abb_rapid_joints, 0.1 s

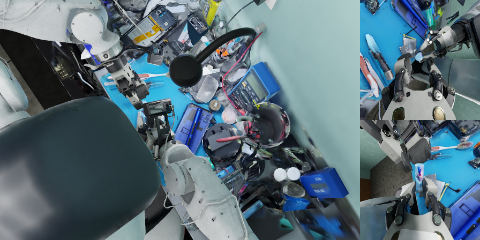R joints -22 -59 -19 -108 -10 7 15, 223 120 61, -2 82 -57, 87 -27 -41, 17. L joints 86 -24 -59 -111 -11 -18 -50, 240 162 93, -3 -81 -58, -35 -54 77, 37. Camera 190 -96 1269, 9 13 -99, 82 -58 0
T_ROB_R: MoveAbsJ [-22.5,-59.1,-19.3,-108.1,-9.5,6.7,15.1], vmax, fine, tool0;
T_ROB_R: g_MoveTo 17.2;
T_ROB_L: MoveAbsJ [86.4,-23.8,-59.0,-111.3,-11.1,-18.0,-49.9], vmax, fine, tool0;
T_ROB_L: g_MoveTo 37.3;

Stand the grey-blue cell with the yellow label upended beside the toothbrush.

T_ROB_R: g_MoveTo 4.1;
T_ROB_L: MoveAbsJ [85.7,-26.6,-57.6,-110.6,-9.0,-17.0,-49.6], vmax, fine, tool0;
T_ROB_L: g_MoveTo 36.7;
